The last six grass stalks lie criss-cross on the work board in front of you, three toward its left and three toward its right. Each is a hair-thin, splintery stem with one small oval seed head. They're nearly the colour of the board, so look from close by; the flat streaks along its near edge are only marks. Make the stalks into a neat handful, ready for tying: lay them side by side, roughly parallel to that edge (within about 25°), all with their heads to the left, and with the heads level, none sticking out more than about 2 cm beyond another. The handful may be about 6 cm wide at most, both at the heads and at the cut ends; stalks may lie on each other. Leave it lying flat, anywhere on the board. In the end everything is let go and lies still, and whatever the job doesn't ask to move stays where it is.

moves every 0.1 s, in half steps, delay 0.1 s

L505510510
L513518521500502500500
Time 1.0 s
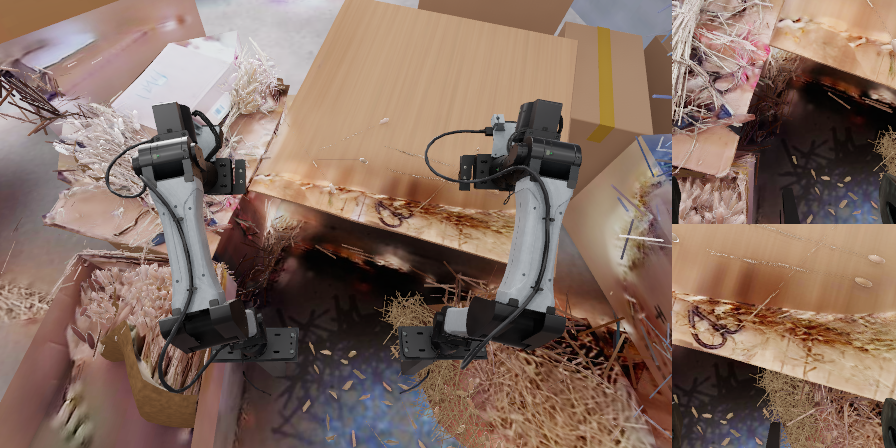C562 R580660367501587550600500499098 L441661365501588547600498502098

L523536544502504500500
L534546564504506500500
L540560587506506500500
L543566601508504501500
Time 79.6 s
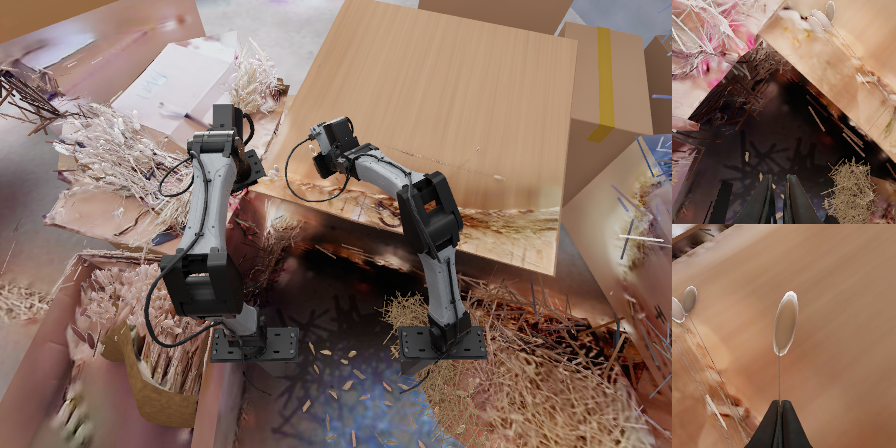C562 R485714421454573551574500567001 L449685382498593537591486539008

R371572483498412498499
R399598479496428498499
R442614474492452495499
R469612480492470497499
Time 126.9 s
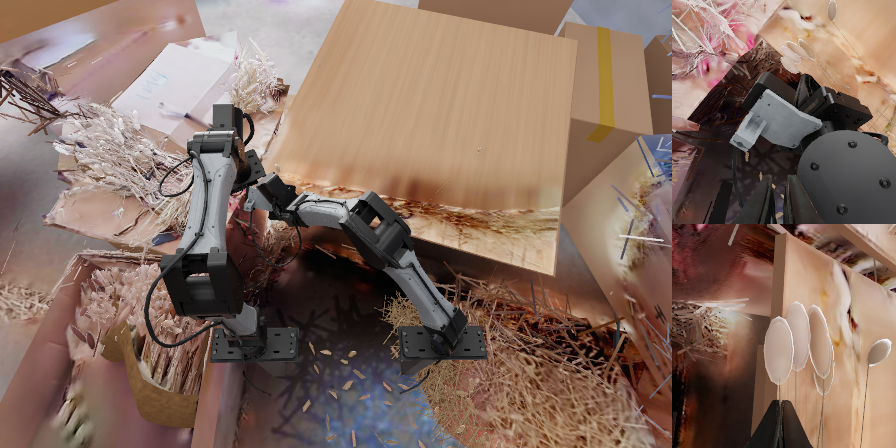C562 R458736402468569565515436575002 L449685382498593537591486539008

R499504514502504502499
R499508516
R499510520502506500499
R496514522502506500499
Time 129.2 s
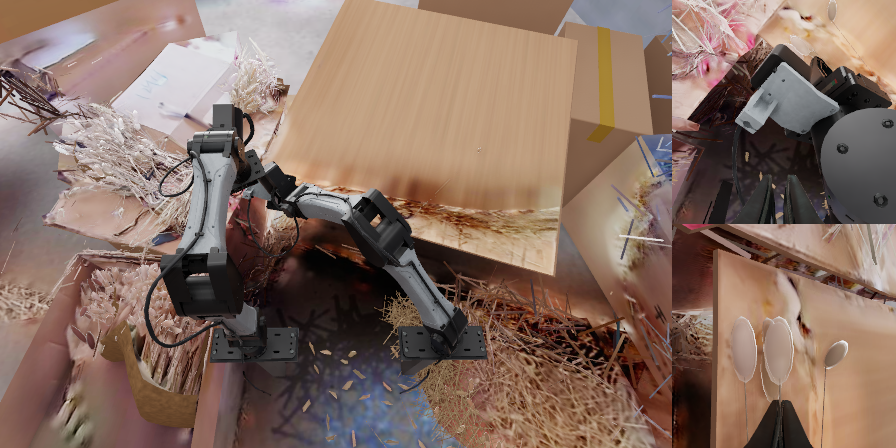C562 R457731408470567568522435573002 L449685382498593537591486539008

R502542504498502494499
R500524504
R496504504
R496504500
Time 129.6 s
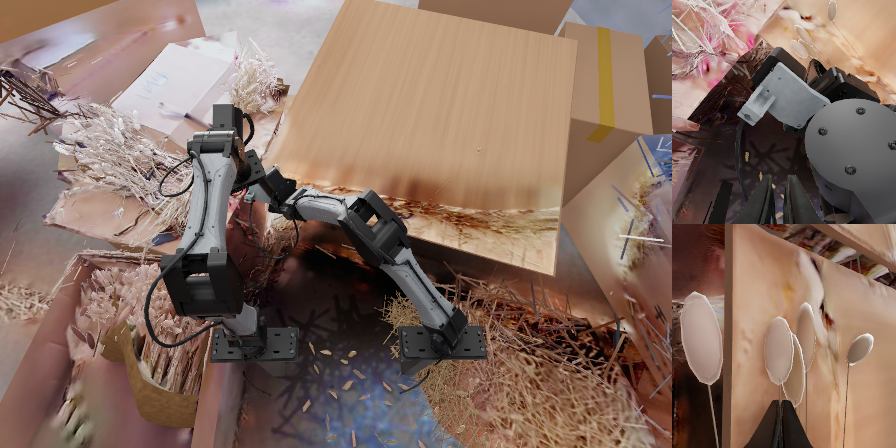C562 R458735408472568568520435573002 L449685382498593537591486539008

R498504500
R498504500
R496504500
R498504500
R498504502
R496504500
R496504500
R498504500
R498504500
R496504500
R498504504
R498504506
R499506512500504500499
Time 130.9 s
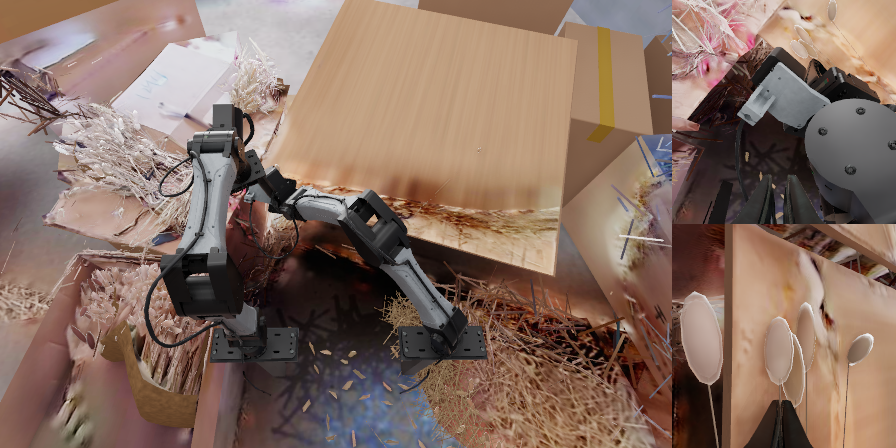C562 R458735408473568568520435573002 L449685382498593537591486539008

R501506516
R503506516498506500499
R507508515496506500499
R507508515496506500499
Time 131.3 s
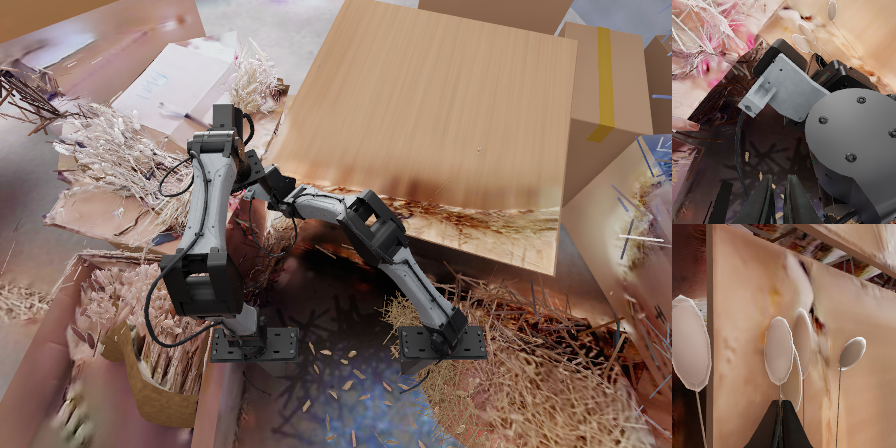C562 R458735411474568569522435572002 L449685382498593537591486539008

R509508515496506500499
R509508515498506500499
R509508515498508500499
R507508515498508500499
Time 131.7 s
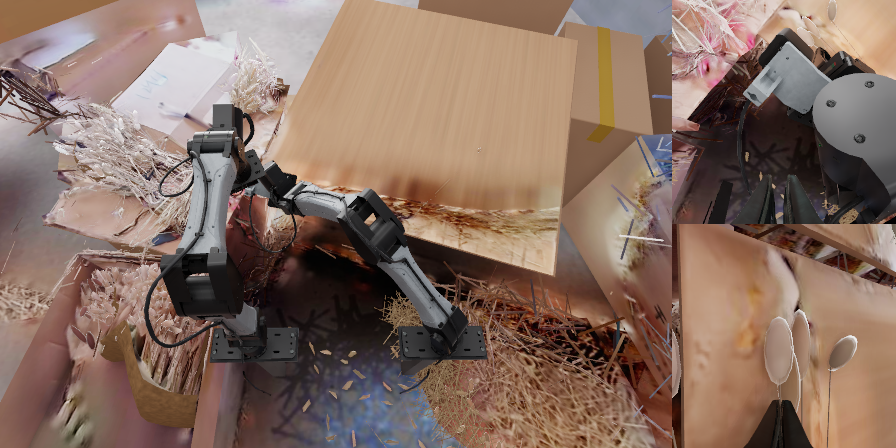C562 R459735413476568570524435572002 L449685382498593537591486539008

R507508515496508500499
R507508513496508500499
R509508513496508500499
R509508513496508500499
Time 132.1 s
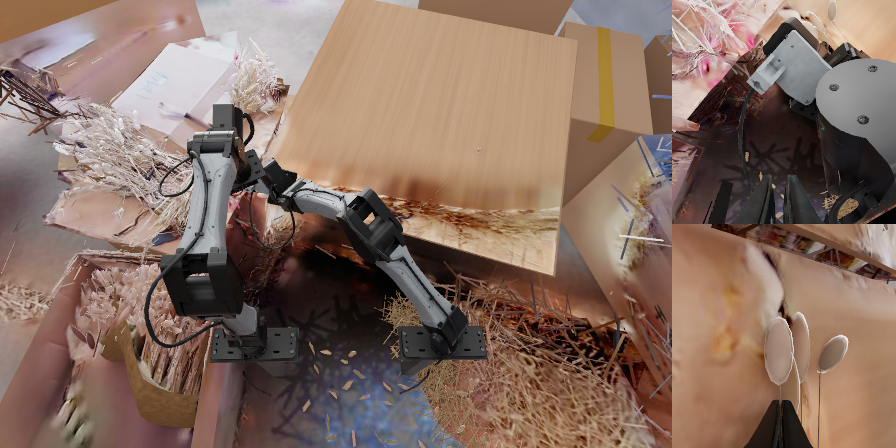C562 R459735416478568570526435571002 L449685382498593537591486539008

R509510513496508500499
R509508515496506498499
R509508515498506498499
R509508513498506498499
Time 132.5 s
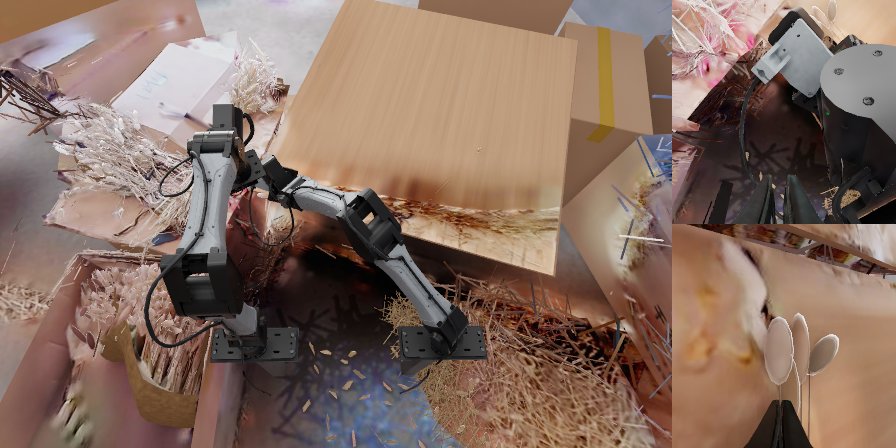C562 R459735418479568571528435571002 L449685382498593537591486539008

R509506509498506498499
R508506507496506498499
R508506507496506500499
R508506505
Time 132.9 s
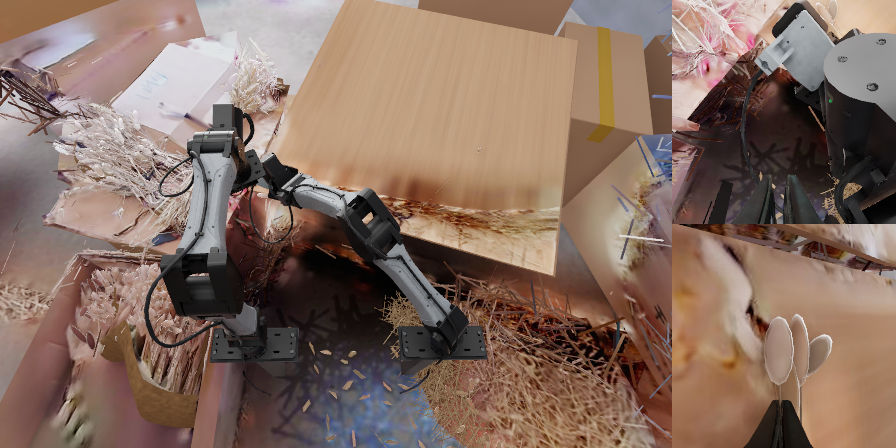C562 R460735419481568571529435570002 L449685382498593537591486539008

R508508503
R508508501
R506508500
R504508500
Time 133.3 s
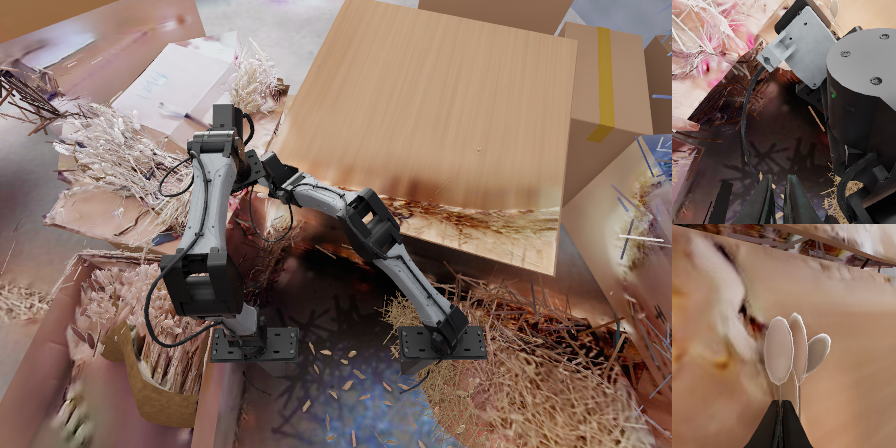C562 R460735420481568571530435570002 L449685382498593537591486539008

R504506500
R504506500
R504506500
R504506500
R504506500
R504506500
R504506500
R504506500
R504506500
R504506500
R504504500
R502502500
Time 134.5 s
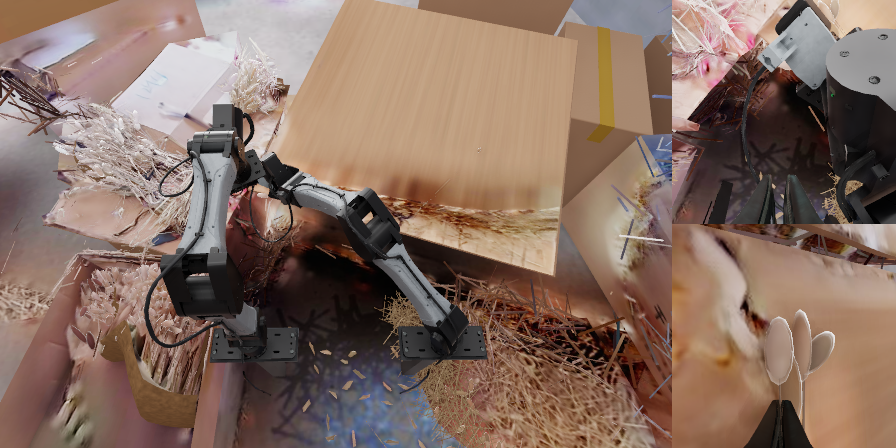C562 R461735420482569570530436571002 L449685382498593537591486539008

hold
hold
R502502500500500498519 L500492500
R502502500500500498519 L500484498
